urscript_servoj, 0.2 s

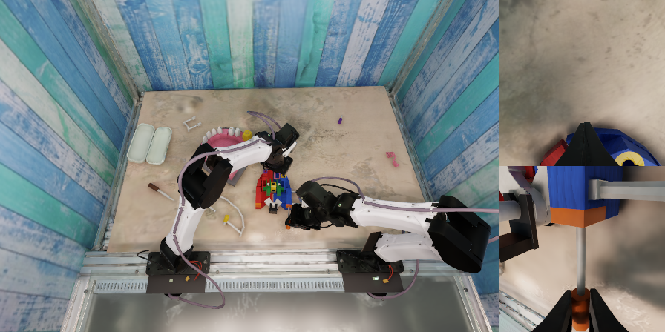R joints 55 70 27 -16 -14 63, 122 -59 32, 8 53 -84, -5 -84 -54, 13. L joints -46 122 91 -40 -1 -12, 336 -37 31, 25 -21 -95, -55 -83 4, 0. Camera -176 59 924, 50 1 -86, -1 -100 -2
servoj([0.9665, 1.2301, 0.4648, -0.2777, -0.2371, 1.1009]) # right
rq_move(220) # right
servoj([-0.8104, 2.1339, 1.5841, -0.6926, -0.0258, -0.2136]) # left
rq_move(255) # left

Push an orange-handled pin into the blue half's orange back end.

servoj([0.9400, 1.2227, 0.4808, -0.3074, -0.2449, 1.0755]) # right
rq_move(235) # right
servoj([-0.8140, 2.1377, 1.5741, -0.7215, -0.0055, -0.2143]) # left
